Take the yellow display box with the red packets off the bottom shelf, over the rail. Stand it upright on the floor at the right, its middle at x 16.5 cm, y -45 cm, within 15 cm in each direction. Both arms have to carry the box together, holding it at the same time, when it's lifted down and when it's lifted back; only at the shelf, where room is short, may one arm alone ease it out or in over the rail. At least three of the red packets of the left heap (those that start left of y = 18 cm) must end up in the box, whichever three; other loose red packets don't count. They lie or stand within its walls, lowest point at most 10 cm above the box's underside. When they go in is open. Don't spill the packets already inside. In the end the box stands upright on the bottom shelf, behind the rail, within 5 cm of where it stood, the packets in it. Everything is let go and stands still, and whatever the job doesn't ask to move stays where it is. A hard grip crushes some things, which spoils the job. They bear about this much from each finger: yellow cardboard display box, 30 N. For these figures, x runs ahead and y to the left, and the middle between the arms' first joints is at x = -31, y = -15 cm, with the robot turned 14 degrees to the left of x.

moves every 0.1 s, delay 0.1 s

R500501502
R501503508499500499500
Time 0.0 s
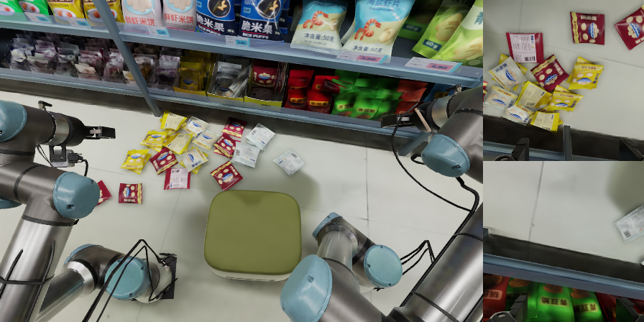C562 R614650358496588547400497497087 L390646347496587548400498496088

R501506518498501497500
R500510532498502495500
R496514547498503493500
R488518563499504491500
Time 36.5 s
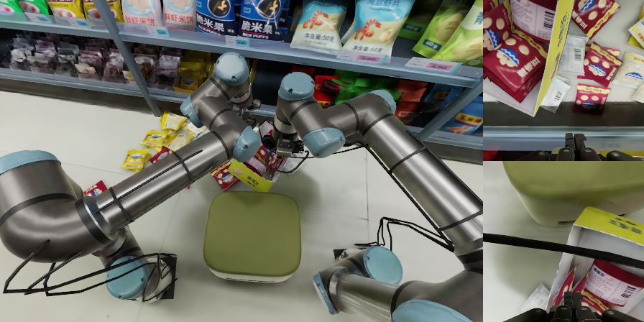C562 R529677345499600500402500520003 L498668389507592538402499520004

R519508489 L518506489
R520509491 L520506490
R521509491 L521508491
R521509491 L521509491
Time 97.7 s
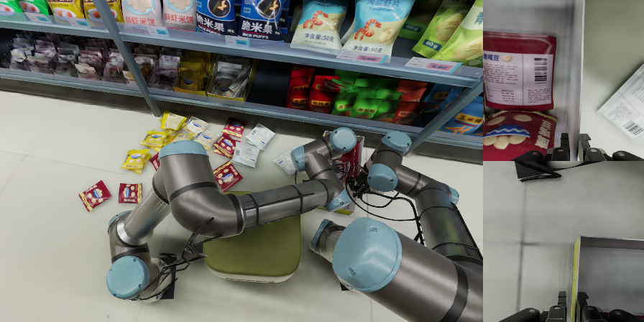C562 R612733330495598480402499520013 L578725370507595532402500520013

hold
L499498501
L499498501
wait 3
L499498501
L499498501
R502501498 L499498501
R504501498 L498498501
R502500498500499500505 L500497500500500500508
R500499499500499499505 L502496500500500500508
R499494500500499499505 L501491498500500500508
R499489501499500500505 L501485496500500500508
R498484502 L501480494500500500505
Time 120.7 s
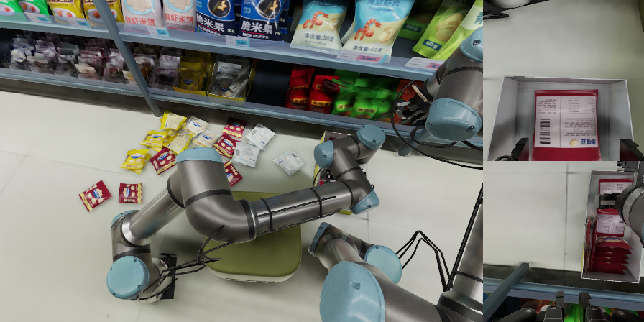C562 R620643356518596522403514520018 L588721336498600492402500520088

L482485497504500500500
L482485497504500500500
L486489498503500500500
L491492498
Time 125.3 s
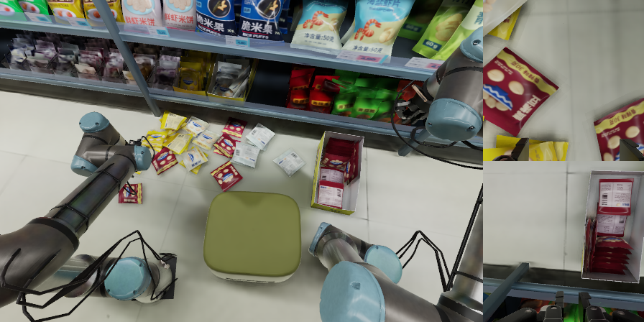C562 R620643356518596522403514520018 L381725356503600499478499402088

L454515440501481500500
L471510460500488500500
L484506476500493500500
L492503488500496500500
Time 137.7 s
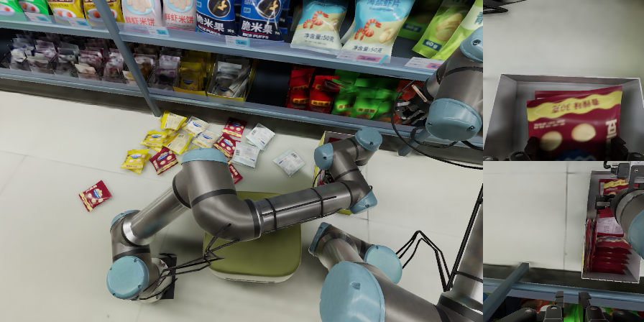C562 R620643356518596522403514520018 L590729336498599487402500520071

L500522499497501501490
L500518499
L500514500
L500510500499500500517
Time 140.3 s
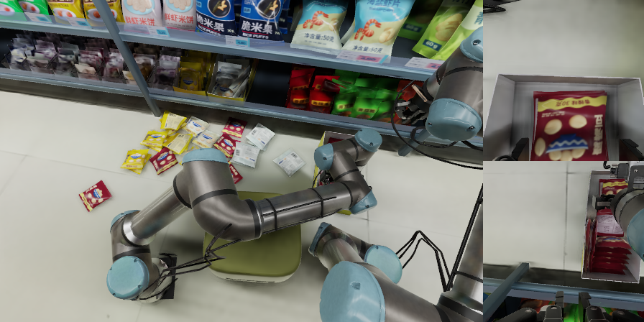C562 R620643356518596522403514520018 L589729336497599488402499520088

L496477500503500499500
L490479499503500499500
L485481498503500499500
L482483498503500499500
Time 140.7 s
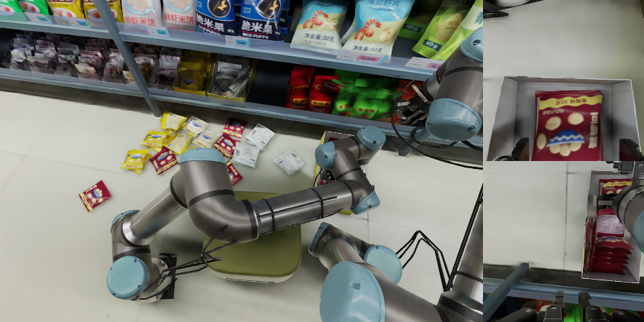C562 R620643356518596522403514520018 L589724335497600490402499520088

L482485498503500499500
L482485498503500499500
L481485498503500499500
L480485498503500499500
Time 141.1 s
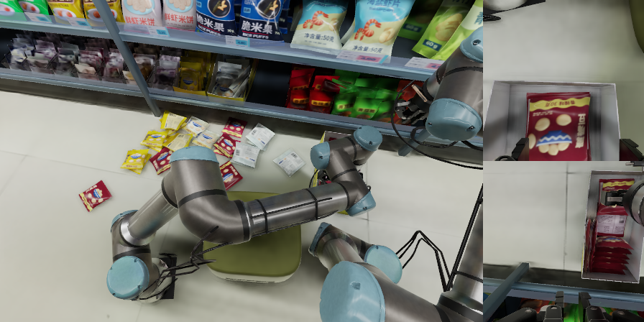C562 R620643356518596522403514520018 L584720335498600493402499520088

L480484498504500499500
L481485498503500499500
L486488499
L491491499
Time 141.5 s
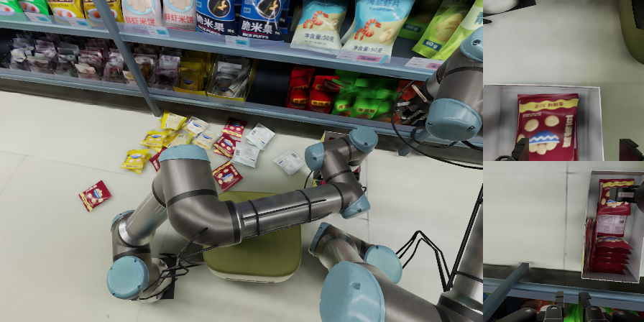C562 R620643356518596522403514520018 L580718334498600495402499520088

L495494500
L498495500
L499497500
L500498500
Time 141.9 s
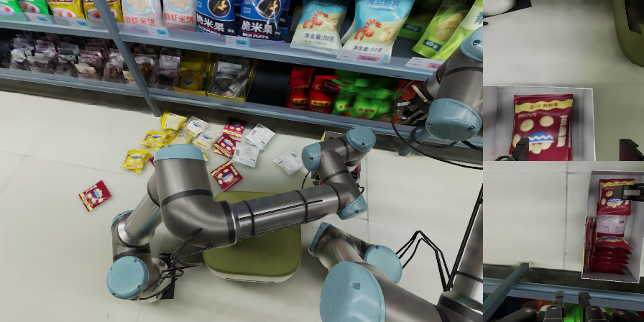C562 R620643356518596522403514520018 L578716334499600496402499520088

hold
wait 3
L498501505500499500500
L488501518500495500500
L471501538500490500500
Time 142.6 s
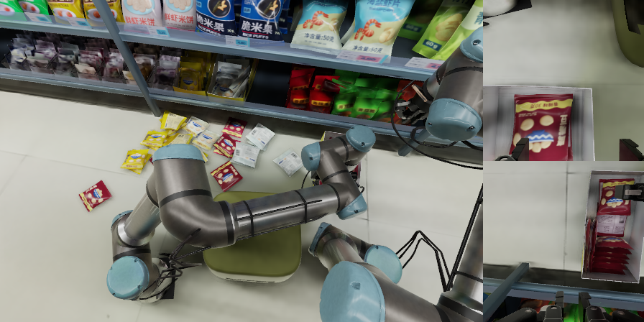C562 R620643356518596522403514520018 L578715334499600496402500520088

L449501562500484500500
L424500585500477500500
L397500605500470500500
L413500585500475500500
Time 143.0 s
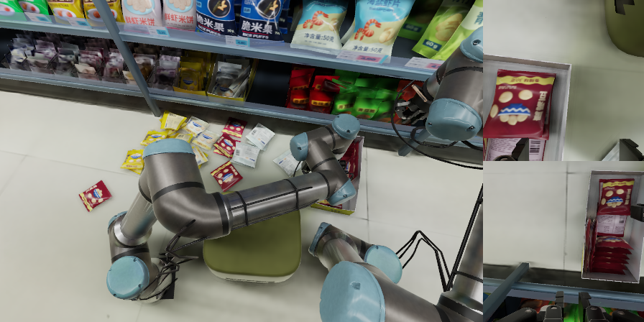C562 R620643356518596522403514520018 L567716348499600496400500508088

L391501594500470500500
L417501567500478500500
L388502579500471500500
L412502559500478500500
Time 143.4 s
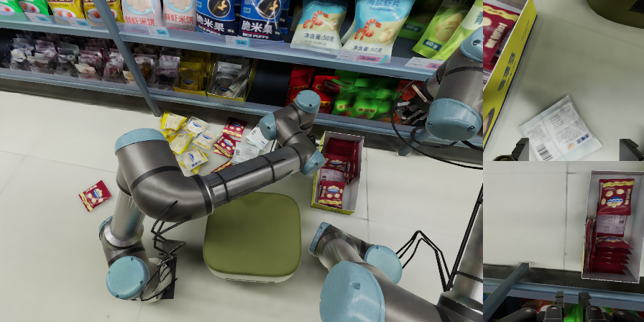C562 R620643356518596522403514520018 L544716370500600496401500485088

L377502571500470500500
L402502553500476500500
L364503562500468500500
L393502545500475500500
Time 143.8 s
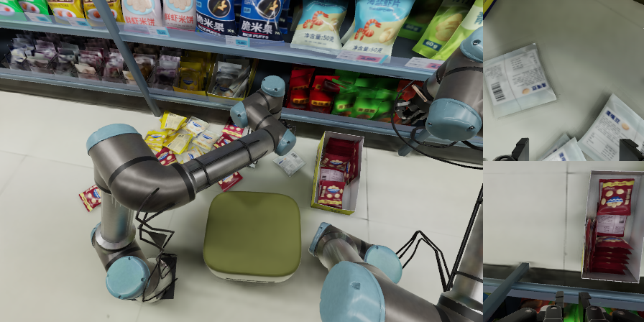C562 R620643356518596522403514520018 L519716386501600497407500464088

L354504549500466500500
L386503535500474500500
L347505534500465500500
L380504523500473500500
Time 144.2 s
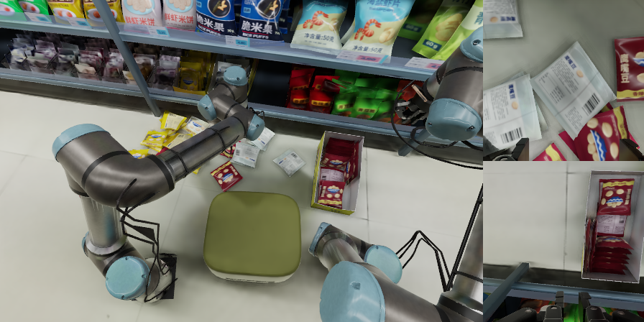C562 R620643356518596522403514520018 L489717398502600497418500442088

L342506517500464500500
L377505510500472500500
L342507499500463500500
L378506496500471500500
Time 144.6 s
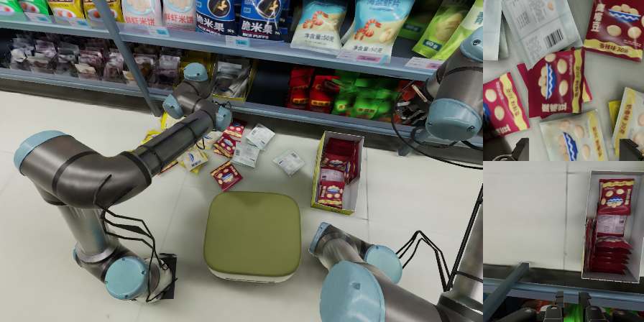C562 R620643356518596522403514520018 L456718403503600498436500423088

L346508482500463500500
L382506482500472500500
L353509465500464500500
L388507469500472500500
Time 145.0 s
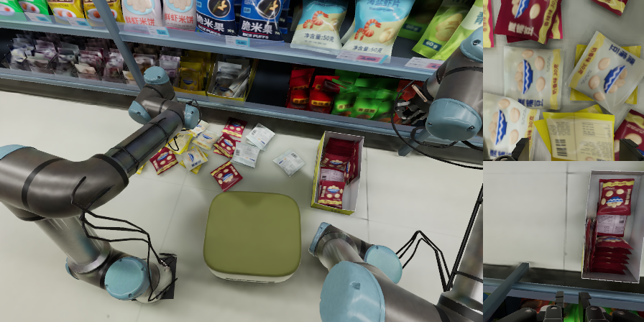C562 R620643356518596522403514520018 L423720402503600499459500409088

L364509450500464500500
L397507459500472500500
L377510439500465500500
L407508451500473500500
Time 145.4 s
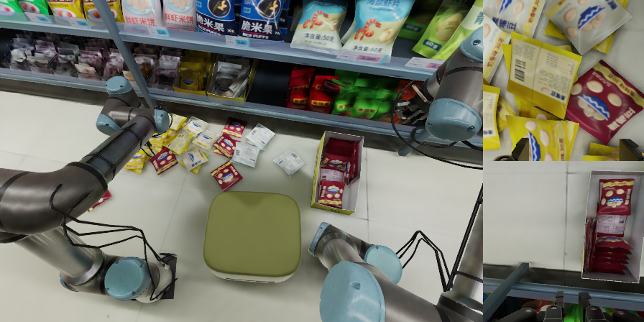C562 R620643356518596522403514520018 L393721393503600500485500401088

L391510431500467500500
L384512413500462500500
L407510426500469500500
L405512412500466500500
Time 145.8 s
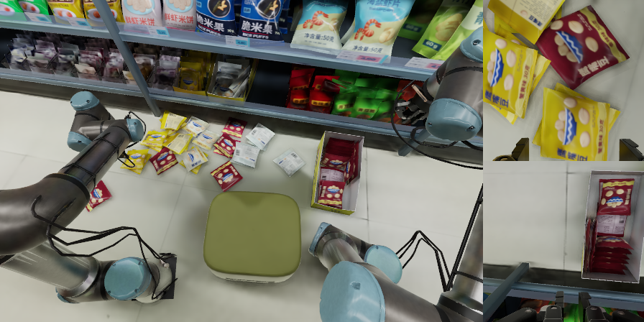C562 R620643356518596522403514520018 L367724378503600501512500401088

L411513405500465500500
L433510423500472500500
L437511418500472500500
L445511419500473500500
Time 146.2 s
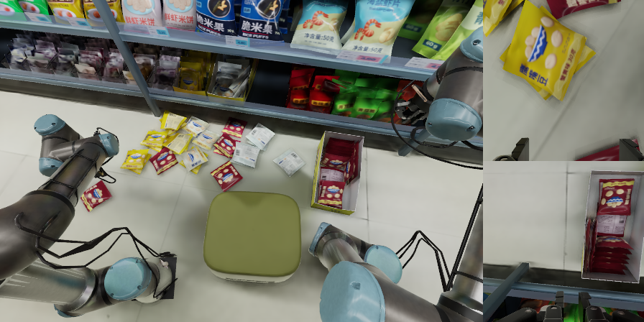C562 R620643356518596522403514520018 L345726358503600502538500408088

L451511420500474500500
L459510428500477500500
L471507444500482500500
L482505463500488500500
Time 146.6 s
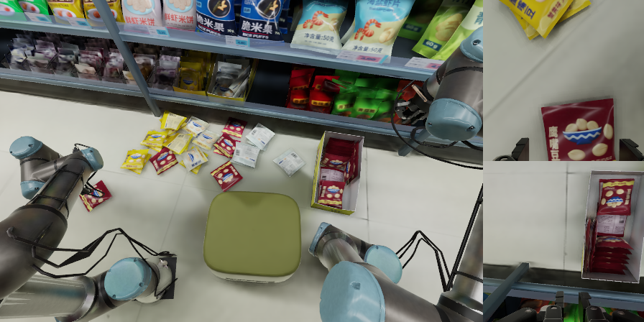C562 R620643356518596522403514520018 L333729340503600502557500418088

L490503478500493500500
L495502488500496500500
L498501494
L499501496
